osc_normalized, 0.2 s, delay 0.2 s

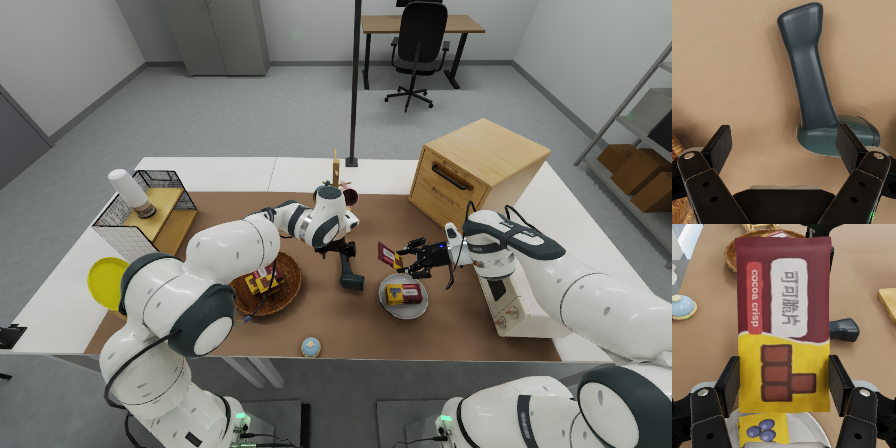R 414 -184 192, 10 86 -49, 99 -12 0, 66. L 489 27 96, 0 -5 -100, -18 -98 5, 87. Camera -81 17 964, 65 1 -76, 1 -100 -1

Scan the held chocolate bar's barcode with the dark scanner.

[0.004, 0.012, 0.017, 0.026, -0.001, -0.008, 0.41, 0.001, -0.035, -0.001, 0.013, 0.006, 0.073, -1.00]
